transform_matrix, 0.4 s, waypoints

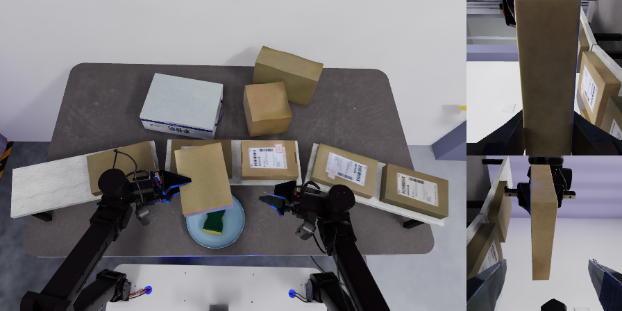R 231 -116 281, 19 98 1, -1 -1 100, 75. L 263 90 272, 20 -98 -2, -3 1 -100, 32. Camera -13 0 1041, 42 -4 -91, 0 -100 4
right matrix: -0.982 -0.011 0.190 0.231 0.190 -0.006 0.982 -0.116 -0.010 1.000 0.008 0.281; gripper: 0.075
left matrix: -0.980 -0.025 0.199 0.263 -0.199 0.011 -0.980 0.090 0.022 -1.000 -0.016 0.272; gripper: 0.032

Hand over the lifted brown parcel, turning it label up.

right matrix: -0.982 -0.009 0.191 0.230 0.191 -0.005 0.982 -0.116 -0.008 1.000 0.007 0.281; gripper: 0.074
left matrix: -1.000 0.004 0.019 0.229 -0.019 -0.007 -1.000 0.045 -0.004 -1.000 0.007 0.281; gripper: 0.020
